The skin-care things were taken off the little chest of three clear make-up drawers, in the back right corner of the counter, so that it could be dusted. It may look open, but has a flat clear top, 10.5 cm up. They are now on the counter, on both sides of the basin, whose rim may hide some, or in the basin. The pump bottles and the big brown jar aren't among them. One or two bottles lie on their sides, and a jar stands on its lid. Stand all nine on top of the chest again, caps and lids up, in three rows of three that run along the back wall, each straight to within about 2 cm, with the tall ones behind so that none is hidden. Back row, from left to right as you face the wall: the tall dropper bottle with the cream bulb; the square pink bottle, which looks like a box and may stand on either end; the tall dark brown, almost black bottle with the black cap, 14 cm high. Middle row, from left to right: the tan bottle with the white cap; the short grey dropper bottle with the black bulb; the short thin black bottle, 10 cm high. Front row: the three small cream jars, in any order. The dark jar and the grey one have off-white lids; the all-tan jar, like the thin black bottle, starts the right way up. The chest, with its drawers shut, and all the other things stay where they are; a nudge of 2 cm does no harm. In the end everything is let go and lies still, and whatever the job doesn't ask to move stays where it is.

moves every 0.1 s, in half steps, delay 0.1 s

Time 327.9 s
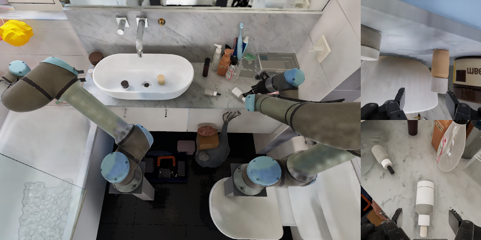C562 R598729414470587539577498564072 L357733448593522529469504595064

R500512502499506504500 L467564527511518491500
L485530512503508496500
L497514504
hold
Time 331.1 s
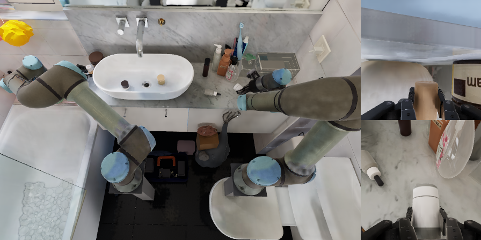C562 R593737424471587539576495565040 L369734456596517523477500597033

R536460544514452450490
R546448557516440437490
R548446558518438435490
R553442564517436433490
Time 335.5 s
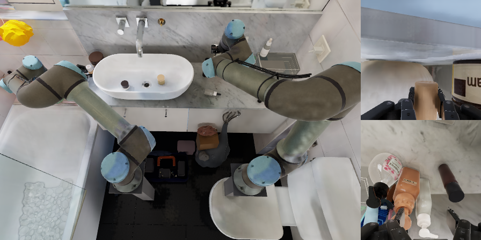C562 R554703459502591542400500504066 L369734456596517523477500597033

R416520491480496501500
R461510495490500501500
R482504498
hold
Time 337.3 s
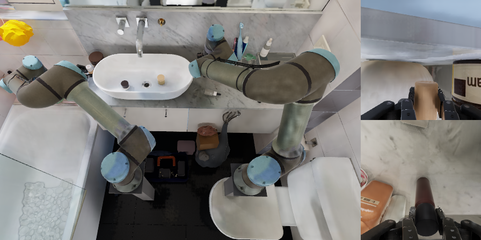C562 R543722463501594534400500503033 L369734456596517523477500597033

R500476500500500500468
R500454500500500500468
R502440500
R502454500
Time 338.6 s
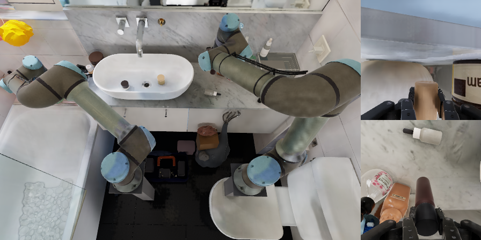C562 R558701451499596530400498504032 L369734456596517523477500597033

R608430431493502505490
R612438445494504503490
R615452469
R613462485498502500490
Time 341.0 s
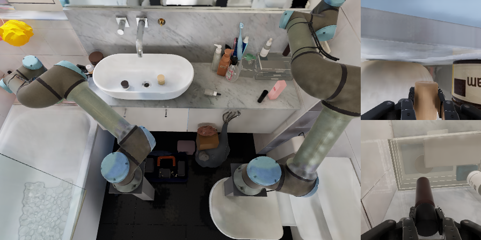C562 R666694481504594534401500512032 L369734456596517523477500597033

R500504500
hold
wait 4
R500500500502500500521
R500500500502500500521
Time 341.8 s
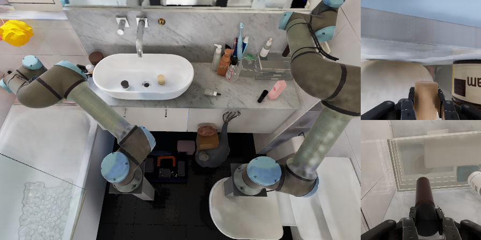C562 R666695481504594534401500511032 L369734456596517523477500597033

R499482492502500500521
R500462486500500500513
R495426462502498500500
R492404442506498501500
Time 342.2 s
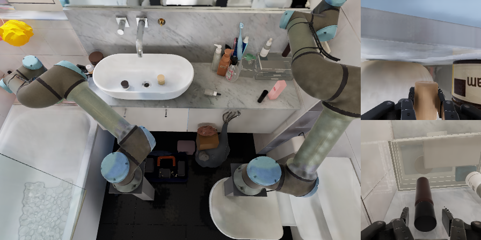C562 R666689479504594534401500511053 L369734456596517523477500597033

R485398403514496500518
R482412381520494499518
R474436362526488499517
R467454359528486500500
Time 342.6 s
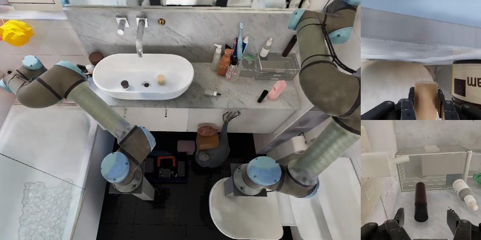C562 R663673459502589545400499507071 L369734456596517523477500597033

R461490360531486504500
R460512366533486506500
R461552376531486504500
R462574382529488502500
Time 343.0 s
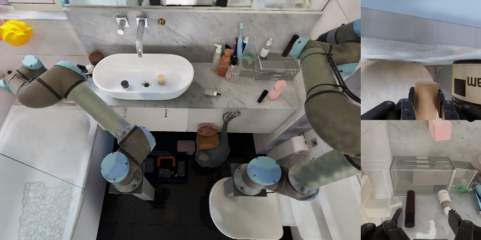C562 R655674434495579562400496497071 L369734456596517523477500597033

R464602394524490499500
R467612400522490499500
R472622409518492498500
R475622415516492498500
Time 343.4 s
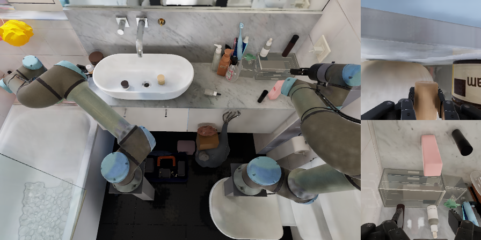C562 R649694415491569572401497490071 L369734456596517523477500597033

R479598434512494496500
R484572452510496497500
R493534477
R496516488
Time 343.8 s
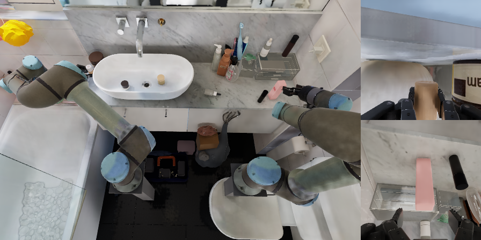C562 R646709405490564576401500487071 L369734456596517523477500597033

hold
hold
R498516514500504500500
R494530531500508500500
R491550558500508500500
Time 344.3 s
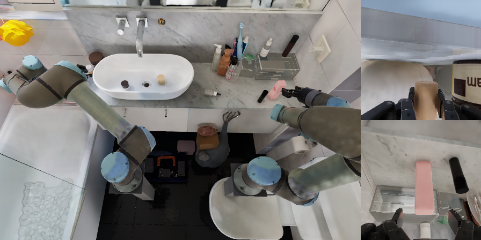C562 R646711408492564576401500490071 L369734456596517523477500597033

R491558568
R492554564
R494540547
R498524529
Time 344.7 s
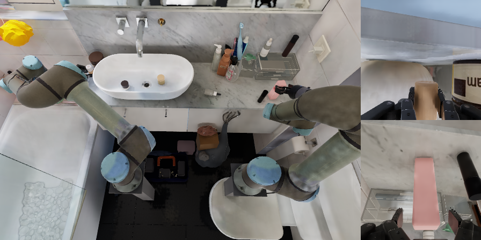C562 R644720419493564576400500491071 L369734456596517523477500597033

R499518520
R497510510500502500460
R499504506500502500460
R498500500500502500460
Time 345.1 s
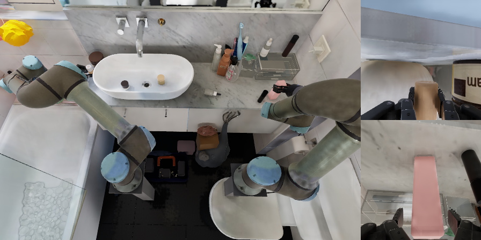C562 R644723421494564576400500492053 L369734456596517523477500597033

R500500500500500500460
R500488500500500500460
R500476500500500500461
R500454500500500500461
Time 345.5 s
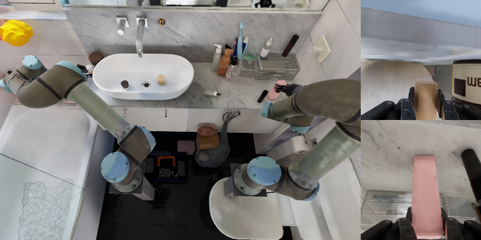C562 R644721421494565576400500492039 L369734456596517523477500597033

R500442500
R500456500
R500480500
hold
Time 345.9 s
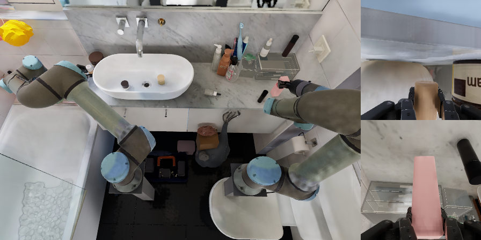C562 R644714421494565576400500492039 L369734456596517523477500597033

hold
R502480518502502500490 L497474494
R504462534 L496446486498500500490
R507428568500508500490 L496398470494500503490
R507410586500510500490 L496370458494498503490
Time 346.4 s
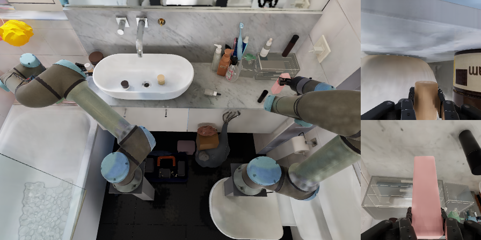C562 R645708427495564576400500494039 L368726454596518522477501597033

R510400610500516500490 L528368450495500505490
R511410616498518500490 L558386448495502507490
R513430631498522500490 L604424446495506511490
R512448638496522501490 L630448449498508512490
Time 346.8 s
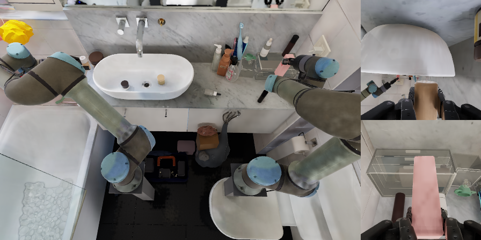C562 R647691448504565576400500505039 L377704444595523521478503598033

R511468644500514500490 L649476452500508514490
R509474646502506500490 L651484454500508514490
R508502622 L654492456500508514490
R505518598 L654492458500508512490
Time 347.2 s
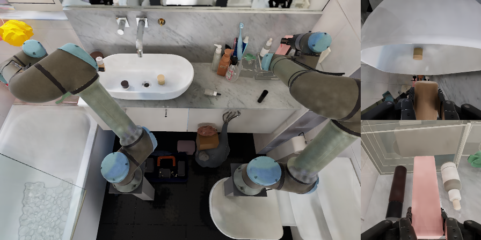C562 R649686474509564576401500512039 L405701435594531515483502599033

R503540554 L652492458500508512490
R500546532 L648492458500508512490
R501542510 L619494466499508510490
R501534504 L586496477501506508490
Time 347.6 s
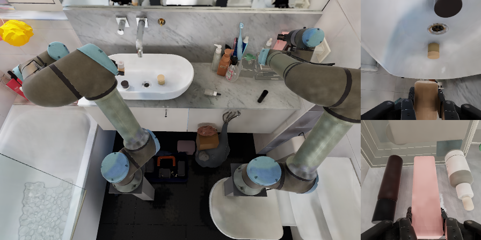C562 R650693482509564576401500512039 L432699428592538510489501599033

R500516500 L541498491
R498508500 L518498496
hold
hold
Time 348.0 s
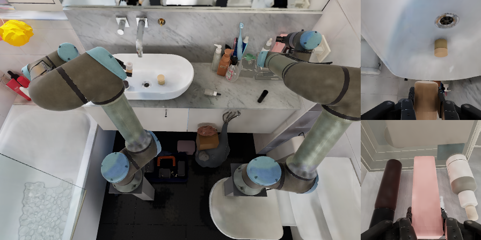C562 R650695482509564576401500512039 L437699426591540509490500600033

R500502500500500500518 L523500491496502503490
R500500500500500500518 L544500480495504505490
R498488484500500500518 L590500462491510511490
R496476470500500500512 L615500451492512513490
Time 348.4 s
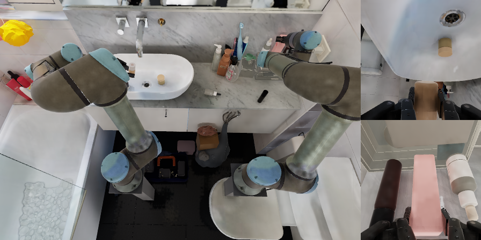C562 R650695482509564576401500512057 L445699423590543506492503600033

R486456443 L641502455490514517490
R479446430498500502500 L645504467492512515490
R445450418493498509505 L649508486494512517490
R417462418490498515505 L651508496496510515490
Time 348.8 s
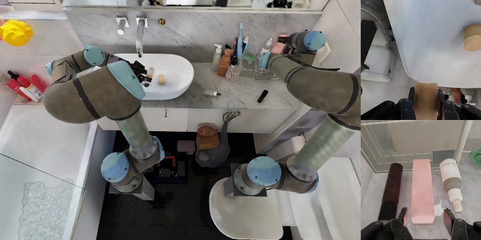C562 R646687470508566575401498512057 L471700417585552496500508600033

R380478419487496522505 L650510508498510514490
R367486421483496526500 L651510514500508512490
R355494424482496529500 L650512521500508512490
R353498427482496529500 L650512525499506510490
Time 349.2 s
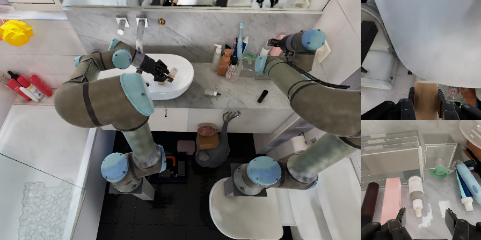C562 R622684455495573568402484510062 L499702419580559491505509599033

R351502429482496529500 L649512531499506508490
R351502429480496529500 L648514533499504506490
R351502429480496529500 L646514537499504504490
R354500431482496529500 L646514539498504502490
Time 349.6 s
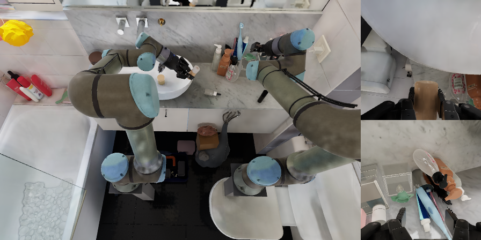C562 R595684442479579558406467511062 L526704425577563488508509599033

R356502432482496529500 L645514541
R358500432482496529500 L641514542500504502490
R388502446485498522500 L609512532
R418500460490498515500 L582510526
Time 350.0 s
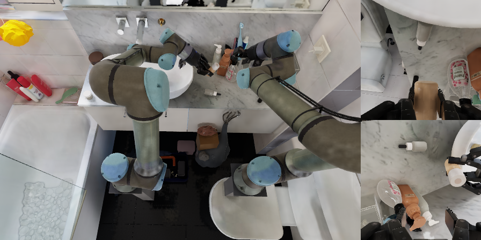C562 R569684431464580548413452513062 L552706432576564486510509599033

R463502481495500507500 L538508511
R485500490 L517506506
hold
hold
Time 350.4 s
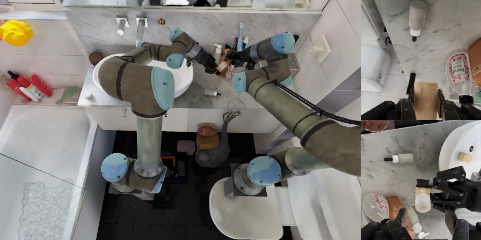C562 R565684428461580547414450514062 L557706433576564486510509599033

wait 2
R493518507
R486534514
R477552525
R474558530
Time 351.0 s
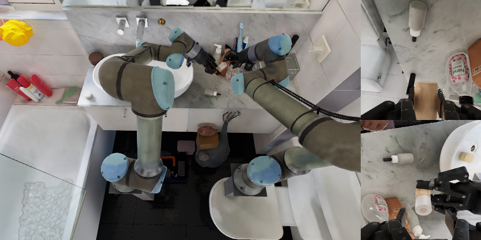C562 R562689430461580547414450514062 L557707434575564486510510599033

R475552527
R481542523
R488526516
R491520511
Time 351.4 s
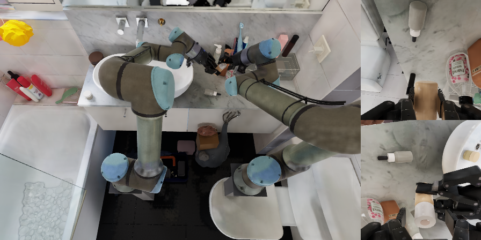C562 R559697435461580547414450514062 L556707434575564486510510599033

R495510505502500500460
R498506502502500500460
R500502500500500500460
R500500502500500500460
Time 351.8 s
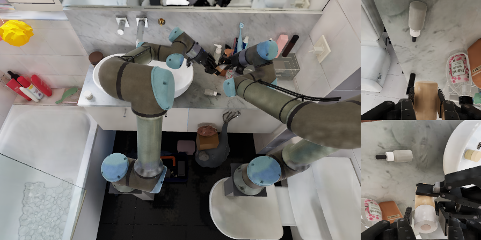C562 R558698435462579547414450514032 L556707434575564486510510599033

R500500500500500500468
R500500502500500500469
R500500500500500500469
hold
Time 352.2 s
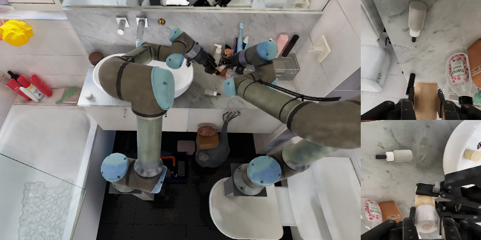C562 R558698435462579547414450514032 L556707434575564486510509599033

hold
hold
L500498500498500500529
L500498500498500500529
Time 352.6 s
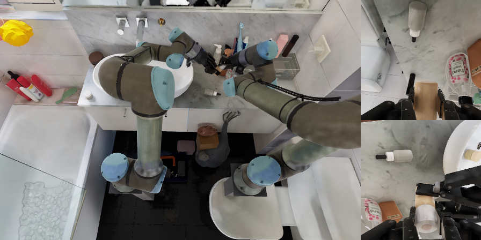C562 R558698435462579547414450514032 L556707434575564486510510599033

L486488502500500500529
L474478503500500500520
L436460504500500500507
L411450502
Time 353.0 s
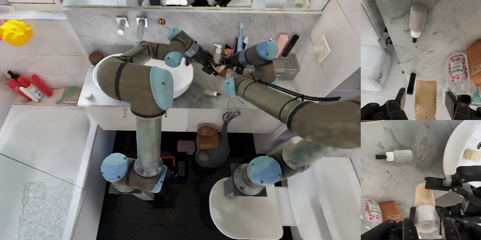C562 R558698435462579547414450514032 L552704434575564485510511599062

R515488494 L375456488504500499513
R529478488499502496490 L363472474504500501514
R576480496498506486490 L350488463504500501513
R610490510499510478490 L351494459504500501500
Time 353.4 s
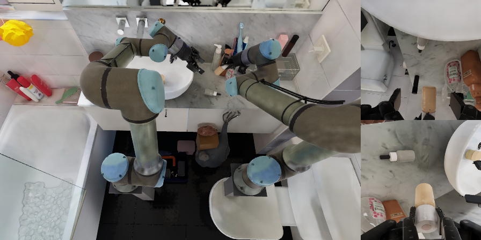C562 R563696434465581547413453515032 L528697431575565487510508599075

R645500529500514470490 L351498455504500501500
R648502539500514468490 L353498455506498501500
R652504555498514468490 L351498457
R650506563498514470490 L351498457504500501500
